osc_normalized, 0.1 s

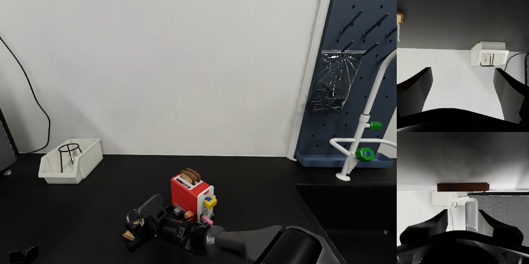R 427 174 51, 48 83 -27, -86 50 1, 47. L 239 351 165, 88 12 -46, -14 99 0, 79. Camera -1 -16 531, 92 0 -39, 0 -100 0

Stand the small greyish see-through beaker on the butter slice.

[0.000, -0.001, -0.015, 0.000, 0.000, 0.000, 0.04, 0.000, 0.000, 0.000, 0.000, 0.000, 0.000, -0.88]
